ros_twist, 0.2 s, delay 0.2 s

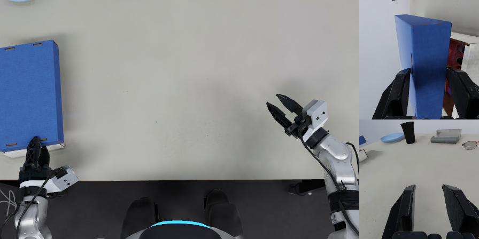R 344 -205 138, 73 67 -16, 65 -75 -15, 30. L 237 334 102, 96 12 -26, -25 -11 -96, 38. Camera 60 6 938, 28 1 -96, 3 -100 0

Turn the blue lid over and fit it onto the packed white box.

right_twist: {linear: {x: 0.000, y: 0.000, z: 0.000}, angular: {x: 0.00, y: 0.00, z: 0.00}}
right_gripper: {position: 0.030}
left_twist: {linear: {x: -0.003, y: 0.029, z: -0.012}, angular: {x: 0.12, y: 0.06, z: 0.13}}
left_gripper: {position: 0.000}
